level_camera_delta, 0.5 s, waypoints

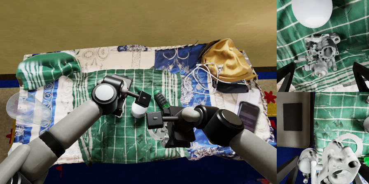R 124 706 131, -35 92 -20, -9 18 98, 73. L -32 775 262, 0 100 -1, -30 -1 -95, 89. Camera 881, 5 93 36, 100 -5 0

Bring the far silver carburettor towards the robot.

R500500500500500500482 L500555499500500500500
